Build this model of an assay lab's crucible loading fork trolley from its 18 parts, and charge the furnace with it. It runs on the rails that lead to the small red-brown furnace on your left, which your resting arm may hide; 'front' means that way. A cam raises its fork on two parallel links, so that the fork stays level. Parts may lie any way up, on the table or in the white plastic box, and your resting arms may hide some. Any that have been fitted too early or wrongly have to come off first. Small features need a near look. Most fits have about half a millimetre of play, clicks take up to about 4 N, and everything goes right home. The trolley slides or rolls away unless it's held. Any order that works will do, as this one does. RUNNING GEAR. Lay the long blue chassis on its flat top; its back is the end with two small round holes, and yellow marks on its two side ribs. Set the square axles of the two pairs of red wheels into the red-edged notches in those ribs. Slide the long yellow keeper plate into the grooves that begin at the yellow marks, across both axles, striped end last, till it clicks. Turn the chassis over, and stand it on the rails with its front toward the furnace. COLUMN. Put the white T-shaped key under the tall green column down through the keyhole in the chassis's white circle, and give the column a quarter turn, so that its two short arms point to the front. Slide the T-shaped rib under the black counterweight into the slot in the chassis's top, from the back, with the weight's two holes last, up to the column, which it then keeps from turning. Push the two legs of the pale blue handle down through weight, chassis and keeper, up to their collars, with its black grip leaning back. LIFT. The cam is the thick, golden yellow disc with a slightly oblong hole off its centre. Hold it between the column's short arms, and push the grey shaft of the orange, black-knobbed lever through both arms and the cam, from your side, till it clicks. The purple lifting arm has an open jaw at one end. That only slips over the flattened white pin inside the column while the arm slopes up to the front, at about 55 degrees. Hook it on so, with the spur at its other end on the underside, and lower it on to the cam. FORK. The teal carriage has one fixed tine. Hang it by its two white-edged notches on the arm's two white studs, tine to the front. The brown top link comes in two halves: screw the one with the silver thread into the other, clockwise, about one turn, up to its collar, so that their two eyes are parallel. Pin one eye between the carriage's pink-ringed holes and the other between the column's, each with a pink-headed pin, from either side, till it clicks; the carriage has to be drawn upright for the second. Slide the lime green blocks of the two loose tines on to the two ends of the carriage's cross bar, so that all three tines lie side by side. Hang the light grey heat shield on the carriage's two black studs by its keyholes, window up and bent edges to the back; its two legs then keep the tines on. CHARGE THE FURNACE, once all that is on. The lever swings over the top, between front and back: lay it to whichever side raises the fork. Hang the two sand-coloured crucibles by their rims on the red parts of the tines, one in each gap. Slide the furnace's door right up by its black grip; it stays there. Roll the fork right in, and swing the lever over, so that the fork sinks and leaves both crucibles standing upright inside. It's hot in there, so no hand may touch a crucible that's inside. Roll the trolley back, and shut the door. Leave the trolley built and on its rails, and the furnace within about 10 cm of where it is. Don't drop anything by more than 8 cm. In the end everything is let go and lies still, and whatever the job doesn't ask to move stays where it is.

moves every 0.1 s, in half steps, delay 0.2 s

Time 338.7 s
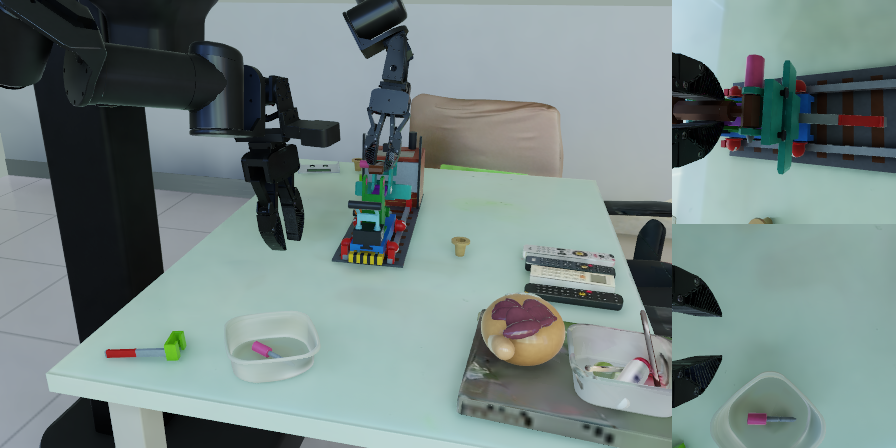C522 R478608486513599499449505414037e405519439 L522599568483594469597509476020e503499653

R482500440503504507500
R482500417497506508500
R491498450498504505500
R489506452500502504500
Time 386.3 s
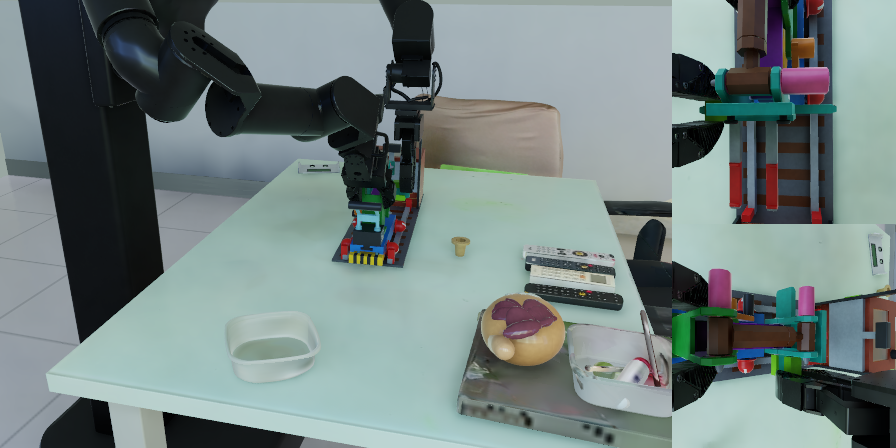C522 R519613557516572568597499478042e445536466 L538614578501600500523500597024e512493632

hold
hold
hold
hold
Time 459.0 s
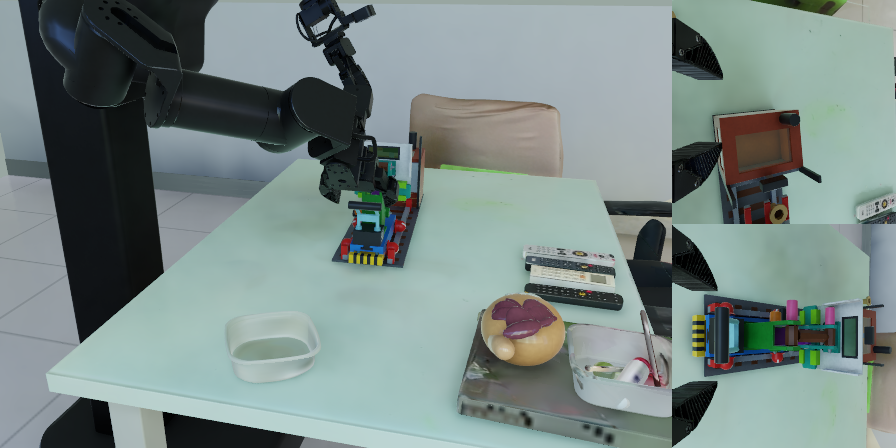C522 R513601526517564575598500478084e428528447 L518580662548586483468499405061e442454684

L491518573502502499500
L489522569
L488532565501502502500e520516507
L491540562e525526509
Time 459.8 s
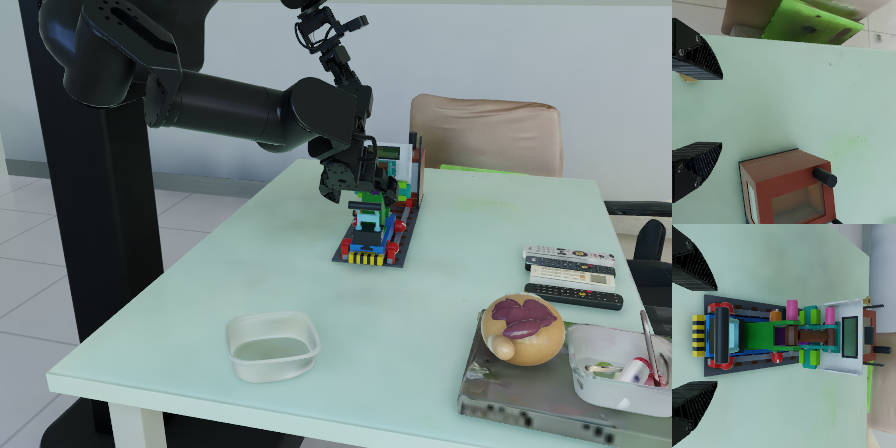C522 R513601526517564575598500478084e428528447 L515590689547586482465500406061e446461686

L493562537500502500500
L494566533
L492568529
L494566528
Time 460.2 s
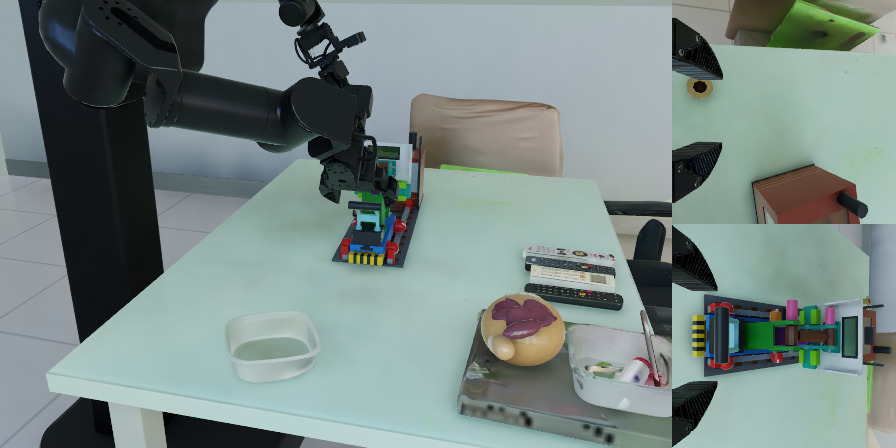C522 R513601526517564575598500478084e428528447 L514603697547586482464500407061e450472689

L496560527501502502500
L494552522
L497542519
L494536513
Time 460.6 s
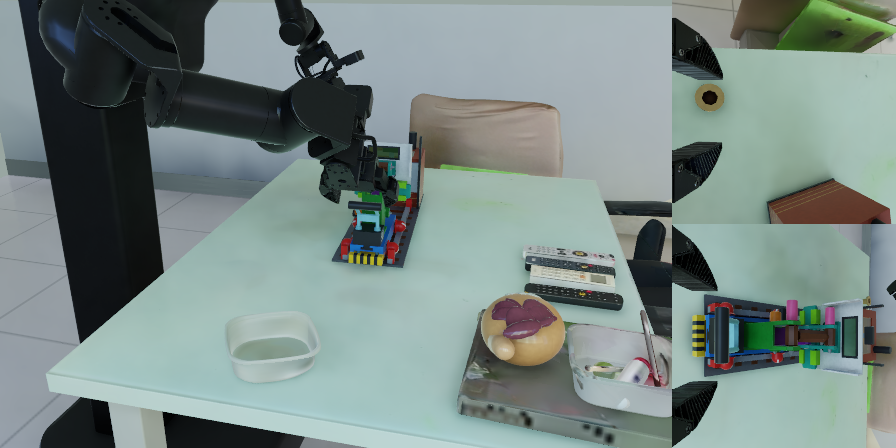C522 R513601526517564575598500478084e428528447 L514613702547586481464500407061e454482689

L496528510
L495524509
L497516503
L496514501
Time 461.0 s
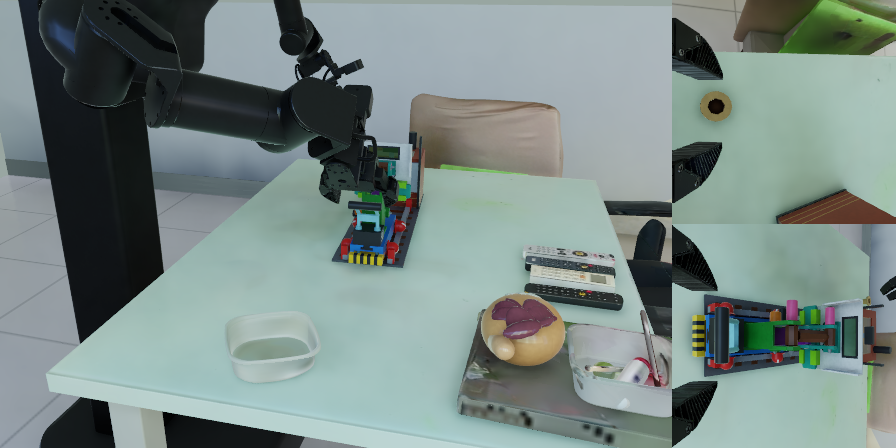C522 R513601526517564575598500478084e428528447 L513620705547586482464500407061e457489689

L499516503
L496518501
L496518501
L497516503
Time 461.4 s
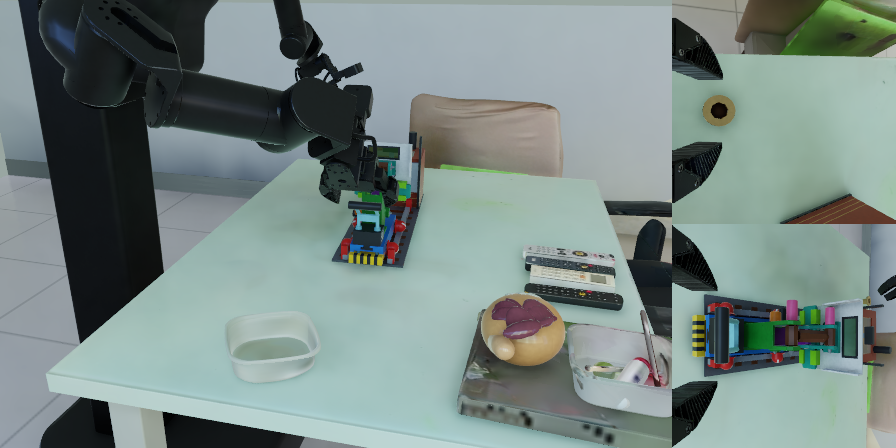C522 R513601526517564575598500478084e428528447 L513622706547586482464500407061e458492688

L498510501
L497506499
L499504496
L498504494
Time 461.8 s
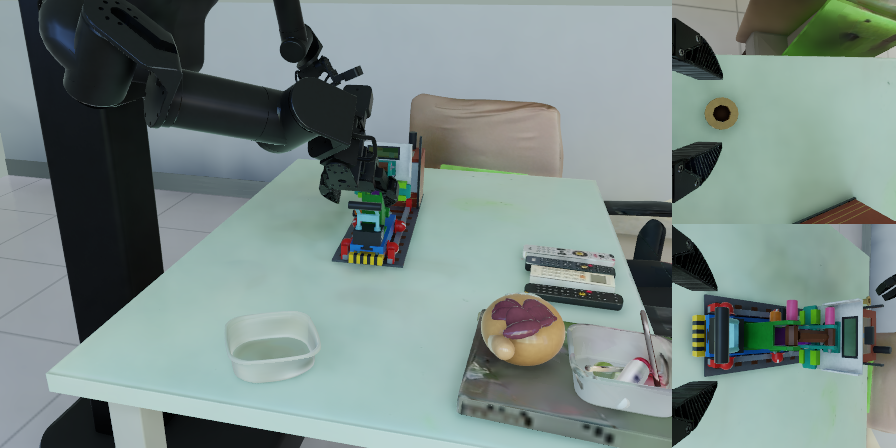C522 R513601526517564575598500478084e428528447 L513624707547586482464500407061e458494688

L498504494
L498504494
L498504494
hold
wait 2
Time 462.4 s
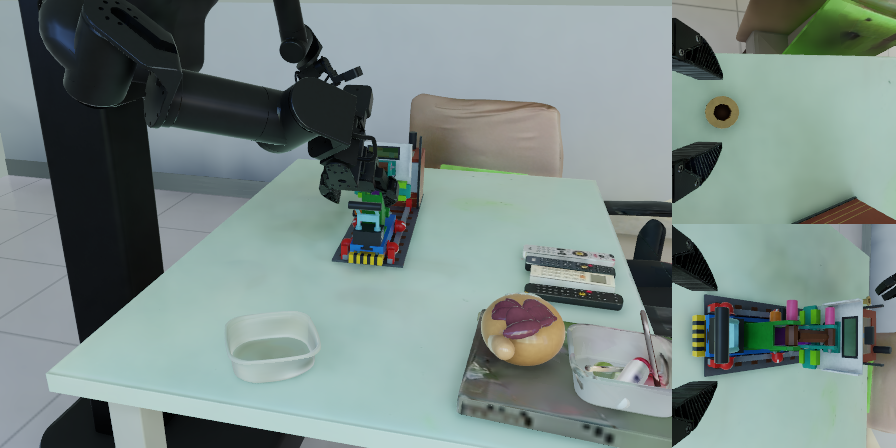C522 R513601526517564575598500478084e428528447 L513624707547587482464500407061e458495688

hold
L509514494500502500500
L516526491
L516526491
L514520498
L514516498
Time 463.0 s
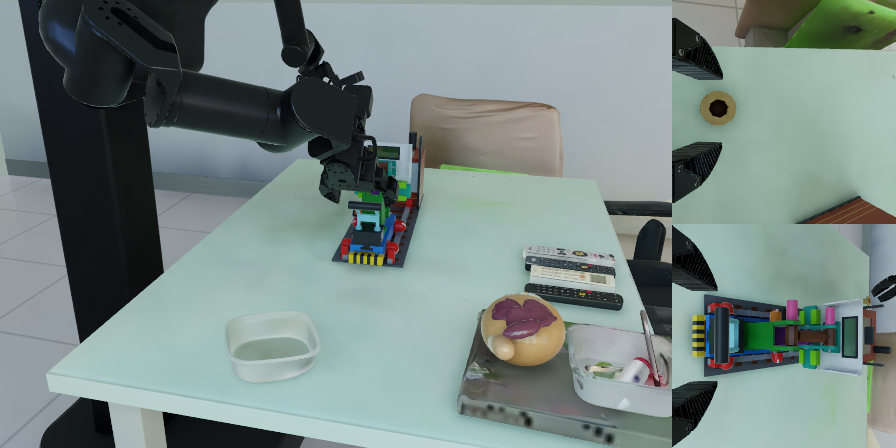C522 R513601526517564575598500478084e428528447 L514629705546587481463499407061e460498687

L512514497
L511510500
L509506501
L509506501
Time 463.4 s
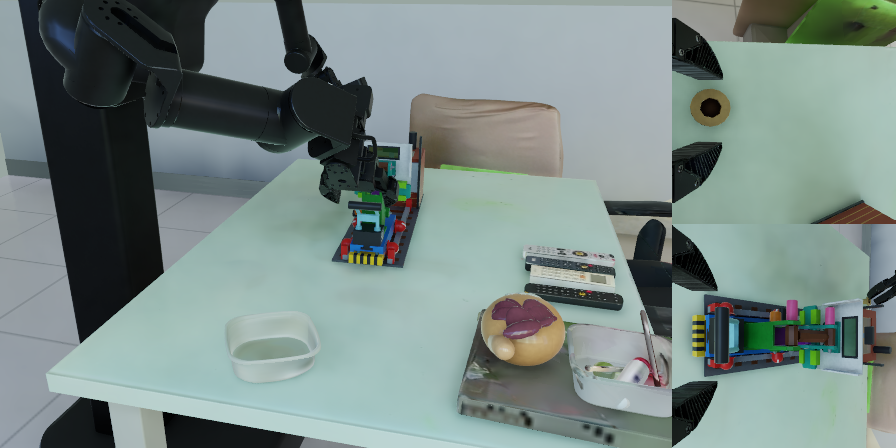C522 R513601526517564575598500478084e428528447 L516631704546587481463500407061e461502686

L509508501
L510510498
L506506500500502500460
L505500502499502498460
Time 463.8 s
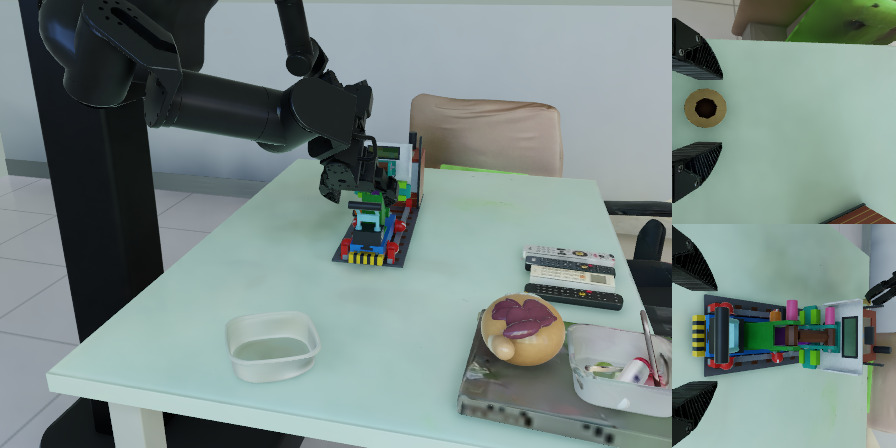C522 R513601526517564575598500478084e428528447 L517633704546587481463500407061e462504685

L504498505499500498460
L501498502500500500462
L501498502500500500462
L503498501500500500462
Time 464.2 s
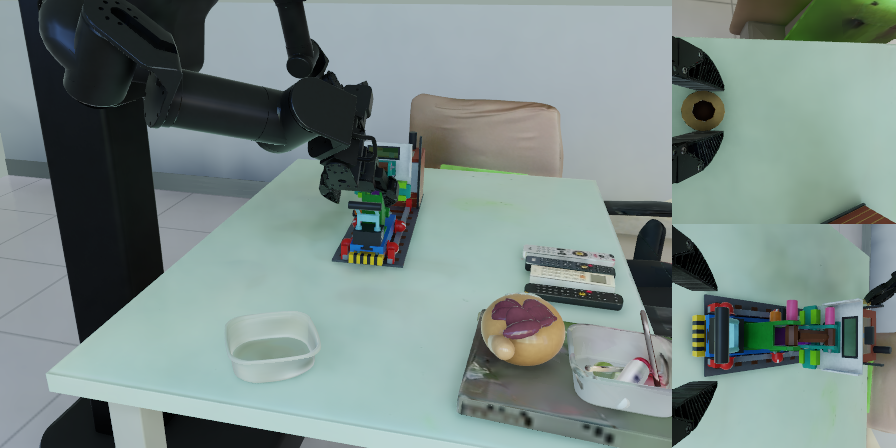C522 R513601526517564575598500478084e428528447 L518634704546586480462499408039e462505685

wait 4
L503468501
L500440500
L506412487
L507402463499498498490
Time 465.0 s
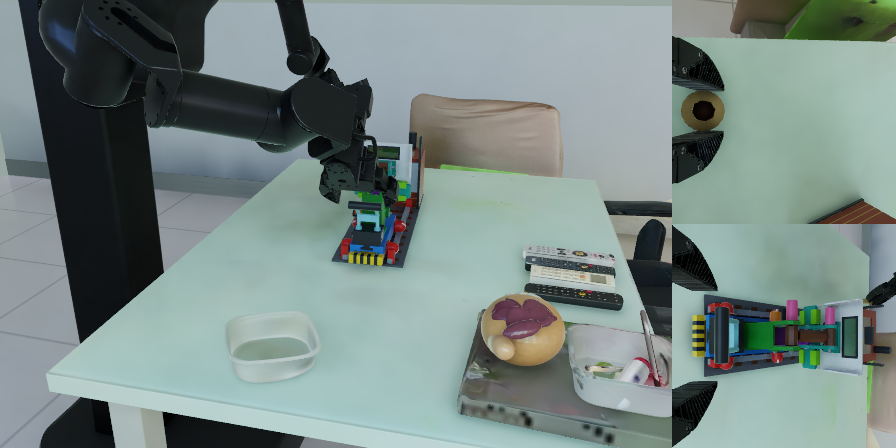C522 R513601526517564575598500478084e428528447 L517628705546587481461500408039e460498687

L511394452
L509396449497498499490
L509396449
L511394448499498498490e480402482
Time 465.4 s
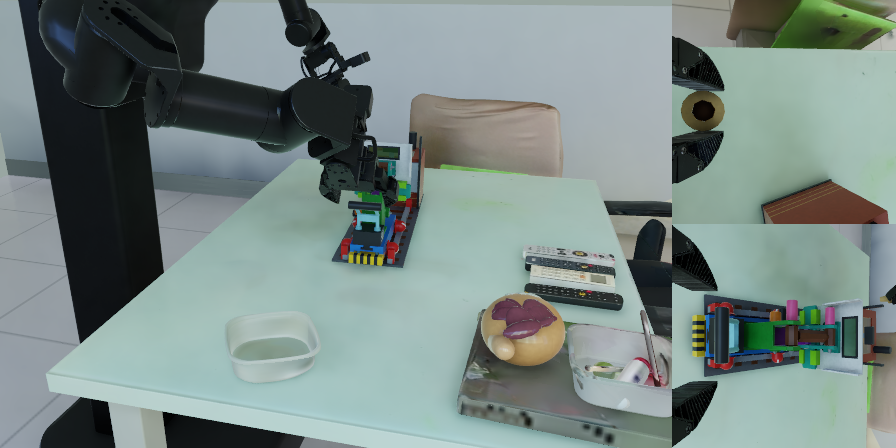C522 R513601526517564575598500478084e428528447 L517608698546587482463500407039e453478689

L510402440e486406476
L504412429500500500490
L504426414498498501490
L509434406498496501490
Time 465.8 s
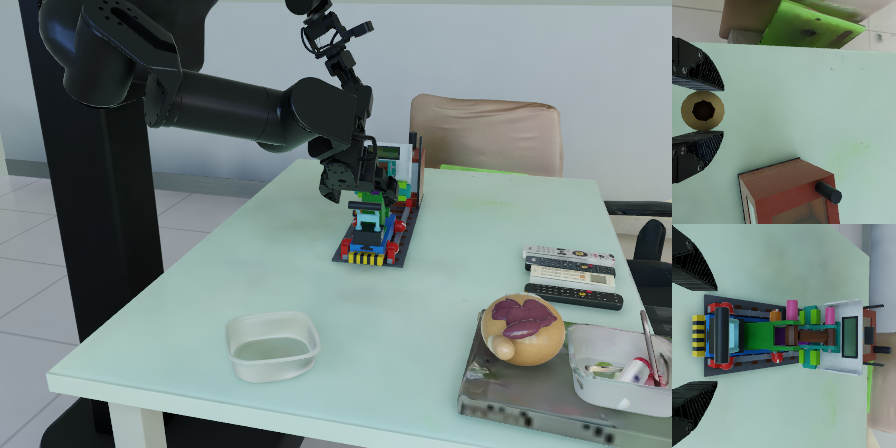C522 R513601526517564575598500478084e428528447 L519588686547587482465500406039e448460686

L509458406
L509476416499500498490
L505486422499498498490
L504490451e510488494
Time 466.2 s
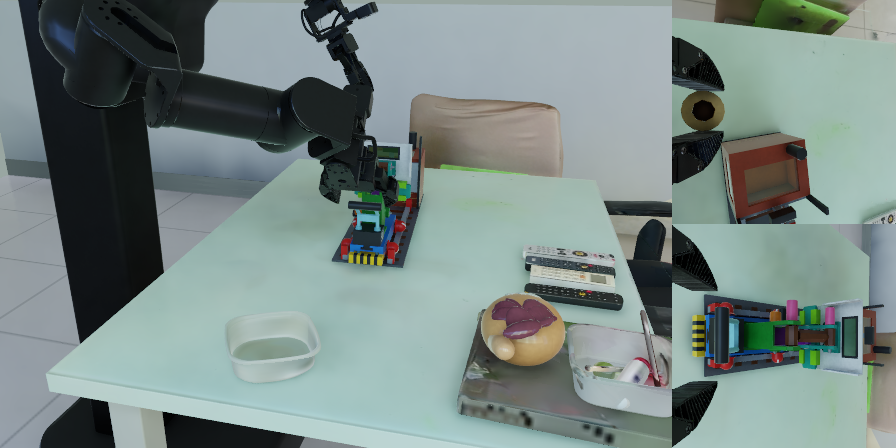C522 R513601526517564575598500478084e428528447 L521579670547587484467500406039e445451682

L503496449e515494494
L502500441501498502490
L504500419
L504500445498500501490
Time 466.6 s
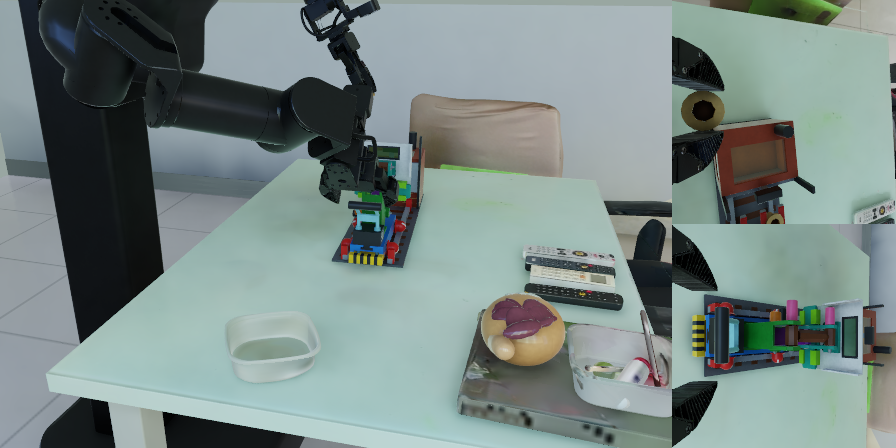C522 R513601526517564575598500478084e428528447 L522577659548587485469501405039e447450682

L502502445
L502504436500496500490
L503502417
L500500446
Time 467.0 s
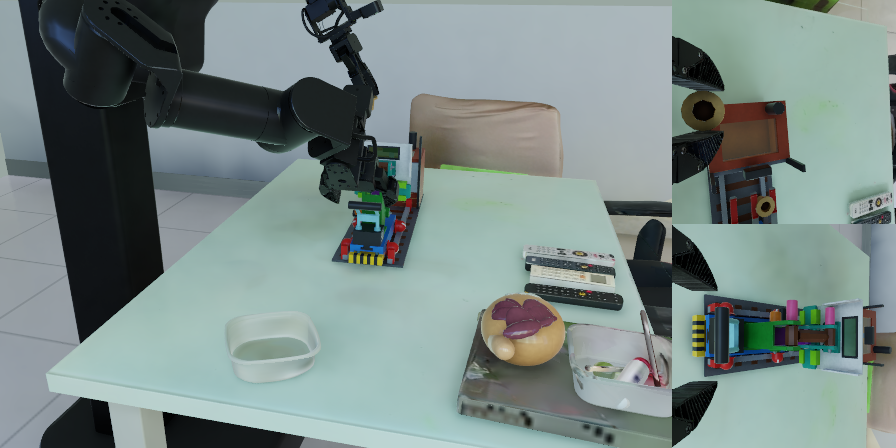C522 R513601526517564575598500478084e428528447 L523577648548586486471501404039e449453682

L502504447498500501490e525516503
L503512438e535530505
L503514417496500501490
L501508448
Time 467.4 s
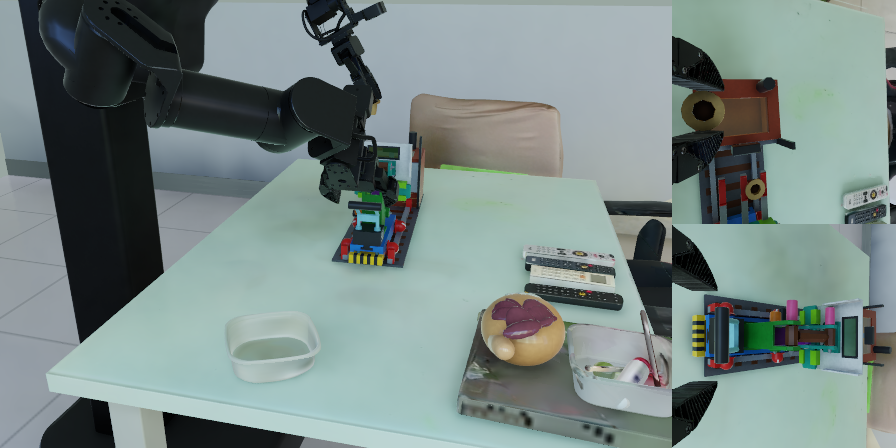C522 R513601526517564575598500478084e428528447 L524578636549586487472501404039e453458684

L501514450497500499490
L503526443500496500490
L500532425
L500518452
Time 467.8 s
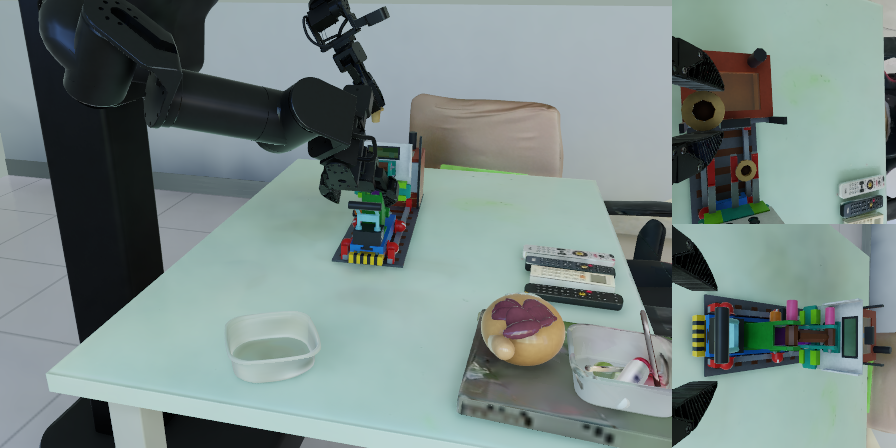C522 R513601526517564575598500478084e428528447 L525582625549586487474501403039e459468686

L501528461
L504544457500498500490
L498554442
L501532465
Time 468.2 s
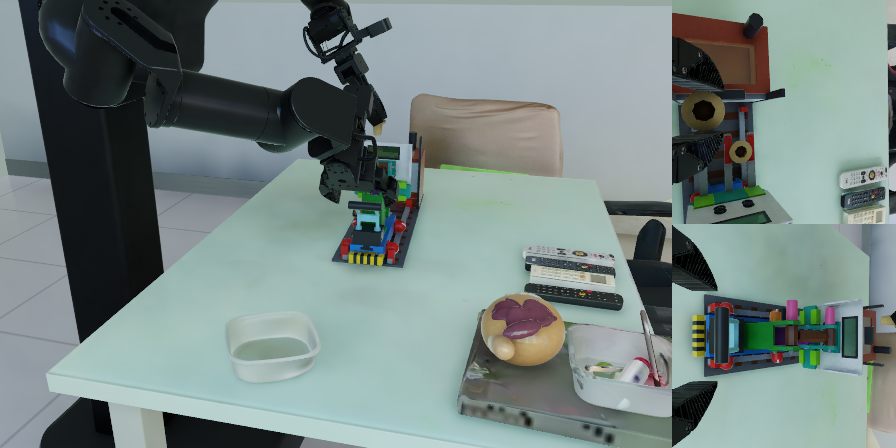C522 R513601526517564575598500478084e428528447 L526587617549586487474500403039e463480686

L501534470498498501490
L505544470
L498550462
L496530480
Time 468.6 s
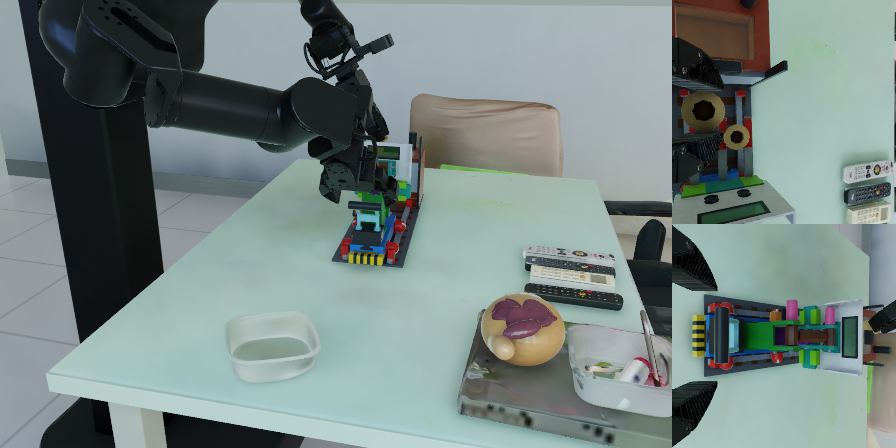C522 R513601526517564575598500478084e428528447 L527596608549586487475500403039e467497685

L496524484500498500490
L498528486
L494530481
L497524486e494538490
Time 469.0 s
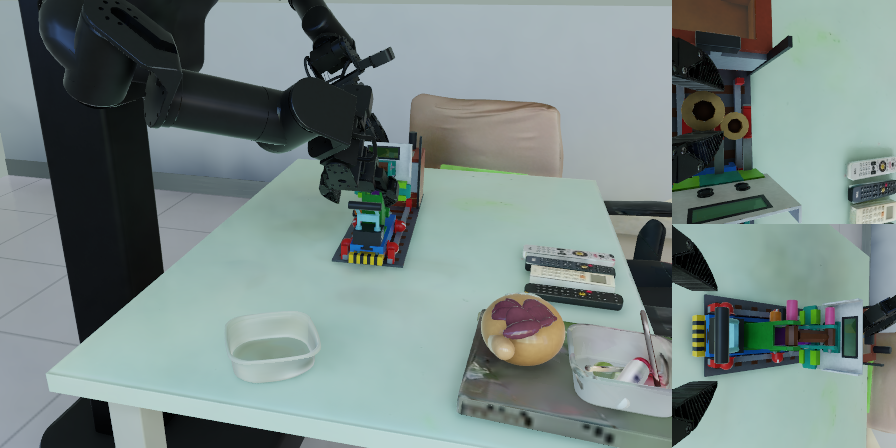C522 R513601526517564575598500478084e428528447 L527601604550586487476500403039e467507682

L496516491e493530492
L498514494
L499514498
L499516498
